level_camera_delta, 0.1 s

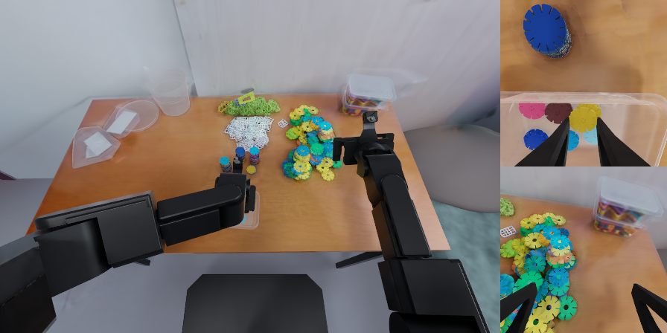R 302 511 386, 10 52 85, 99 -17 -1, 99. L -37 612 226, -1 99 12, 100 1 -6, 28. Base. Camera 641, 0 87 50, 100 0 0

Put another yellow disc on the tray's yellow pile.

R500500500500500500500 L500506500500500500499 B500500500
